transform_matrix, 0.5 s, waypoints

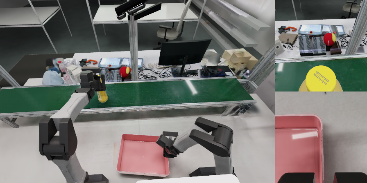R 170 -127 78, 31 -3 -95, -15 -99 -1, 3. L 544 299 394, 90 -6 -43, -7 -100 0, 61. Camera -76 74 1013, 67 -3 -75, -6 -100 -1
right matrix: 0.940 -0.147 0.309 0.170 -0.144 -0.989 -0.033 -0.127 0.310 -0.013 -0.951 0.078; gripper: 0.003
left matrix: 0.433 -0.065 0.899 0.544 -0.030 -0.998 -0.058 0.299 0.901 -0.002 -0.434 0.394; gripper: 0.061

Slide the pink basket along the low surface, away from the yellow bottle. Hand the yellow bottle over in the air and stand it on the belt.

right matrix: 0.947 0.067 0.314 0.232 0.063 -0.998 0.021 -0.270 0.314 0.000 -0.949 0.084; gripper: 0.000
left matrix: 0.288 -0.609 0.739 0.434 -0.214 -0.793 -0.570 0.180 0.933 0.006 -0.359 0.447; gripper: 0.045
